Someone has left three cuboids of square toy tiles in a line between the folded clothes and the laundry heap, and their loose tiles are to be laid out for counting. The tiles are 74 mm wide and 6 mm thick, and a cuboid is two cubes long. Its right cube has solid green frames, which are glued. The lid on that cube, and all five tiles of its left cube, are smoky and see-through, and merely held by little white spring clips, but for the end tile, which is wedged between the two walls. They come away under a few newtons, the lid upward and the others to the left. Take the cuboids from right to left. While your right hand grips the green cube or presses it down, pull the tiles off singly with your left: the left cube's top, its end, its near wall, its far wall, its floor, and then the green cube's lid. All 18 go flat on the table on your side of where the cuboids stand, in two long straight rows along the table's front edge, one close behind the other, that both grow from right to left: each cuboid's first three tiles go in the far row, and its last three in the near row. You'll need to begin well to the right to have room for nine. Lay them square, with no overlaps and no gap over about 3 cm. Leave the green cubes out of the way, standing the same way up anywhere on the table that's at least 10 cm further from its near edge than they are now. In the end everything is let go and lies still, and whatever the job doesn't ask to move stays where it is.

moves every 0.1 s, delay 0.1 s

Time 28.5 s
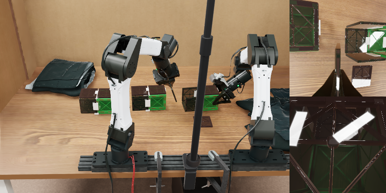C533 R576701560424565494491499600078 L528674546532587537593463507006

L518494458499504472494
L518507462497503472494
L515508471496502479494
L513514476496502478494
L515515485499501474494
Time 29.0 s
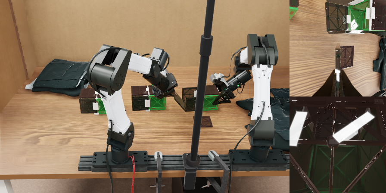C533 R576701560424565494491499600078 L532679533558573537578437502006

L512526485498502480494
L510531484495502487494
L509529489495502493494
L508521492496502495494
L507516494497502496494
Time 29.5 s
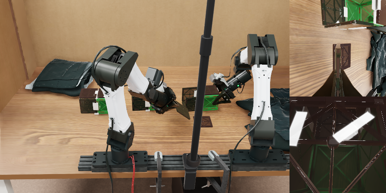C533 R576701560424565494491499600078 L535691530571559538564423500006

L507512495498502497494
L507511495498501497494
L507508496498501497494
L506506497498501498494
L506504497
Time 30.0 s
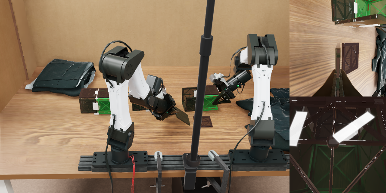C533 R576701560424565494491499600078 L535698530572559538563422501006

L506503498
L506504498
L506503498
L505503497
L504502496
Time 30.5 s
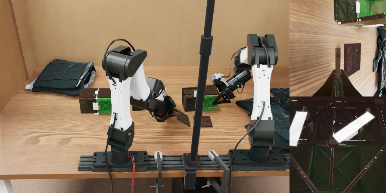C533 R576701560424565494491499600078 L536700530573557538562421501006

L503502496
L503502496
L503502496
L503502496
L503502496
L502502497
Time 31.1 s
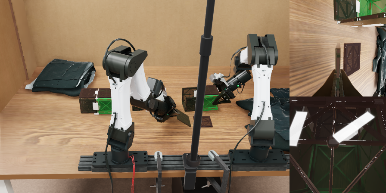C533 R576701560424565494491499600078 L536700530573557537561421501006

L501501498
hold
hold
hold
L499501500500501500529
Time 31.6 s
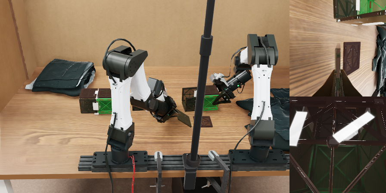C533 R576701560424565494491499600078 L537700529573557537561421502006

L499501500500501500529
L494511500500500501519
L489518500499499500500
L481513503501499499500
L476500508503498498500
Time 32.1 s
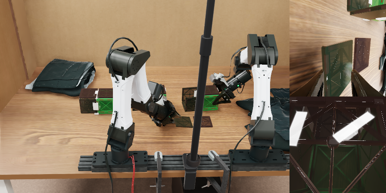C533 R576701560424565494491499600078 L535705527573560534562422503033

L484476513509499497500
L495454516514501495500
L500450519514503497500
L501455521512505499500
L504466517512511503500
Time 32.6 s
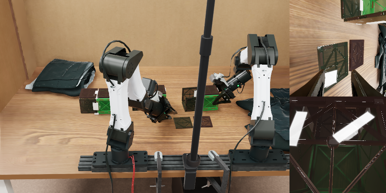C533 R576701560424565494491499600078 L531699529573558536562422500033

L506470513514517506500
L509469514518521507500
L513465518521523506500
L516462523524524505500
L518464523524524505500
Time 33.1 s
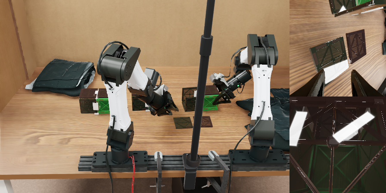C533 R576701560424565494491499600078 L532695529571566524570431481033

L518468522523525506500
L520473520521525506500
L521473521521525506500
L521474522521525506500
L520475523522525506500
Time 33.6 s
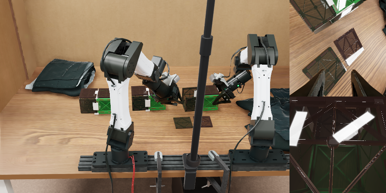C533 R576701560424565494491499600078 L537689534569571515567444452033

L520476524522524506500
L519478524521523506500
L519479524521523506500
L519481524521522506500
L519481524521522507500
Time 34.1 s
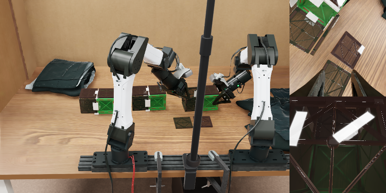C533 R576701560424565494491499600078 L545684539564577505551463422033

L519483524520522507500
L519483525520522507500
L518487525520522507500
L518489524520523507500
L513498520518521507500
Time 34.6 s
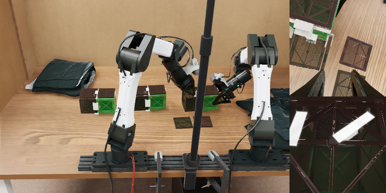C533 R576701560424565494491499600078 L551682544555584502529483406033

L510506518516519506500
L505512514512513504500
L504511513509507501500
L504507512507503499500
L502508507503502498500
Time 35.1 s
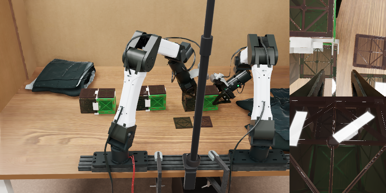C533 R576701560424565494491499600078 L554687547549587504511498401033

L500511504
L500510503
L501508504
L501507505
L501507505
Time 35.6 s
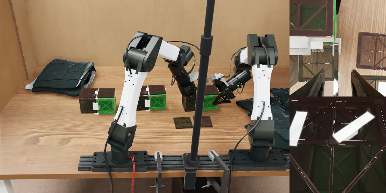C533 R576701560424565494491499600078 L554691548548587504509500400033

L501505504
L501502504
L501499504
L501499505
L501498505
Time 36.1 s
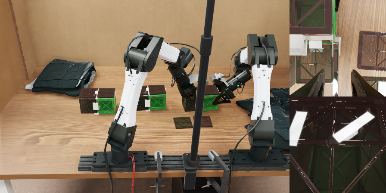C533 R576701560424565494491499600078 L554693548548588504509499400033

L501498505
L501499503
L501499502
hold
hold
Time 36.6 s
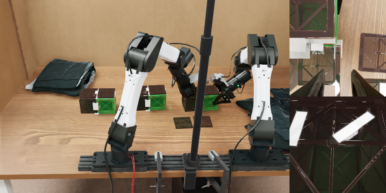C533 R576701560424565494491499600078 L555693548549587504508500400033

hold
hold
hold
L499500502501498500466
L499500502501497501466
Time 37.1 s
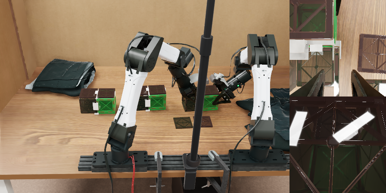C533 R576701560424565494491499600078 L555693548550586504508500400022

L498500501500497501489
L498500501500497501495
L498500501500497501495
L498500501500497501495
L493497500500497501494
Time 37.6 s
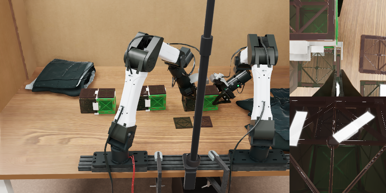C533 R576701560424565494491499600078 L555693548551586505508500400006

L488495499500497501494
L483493498500497501494
L478490497
R503500501 L477488498
R506500501 L477487498
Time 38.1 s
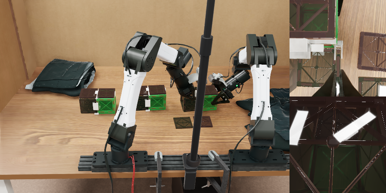C533 R574701559424564493489499599078 L553692548551586505511500401006

R507501501 L481488498
R507502501 L481483499
R507502501 L481478499
L489478502504503500494
R494499498 L499478503506504498494
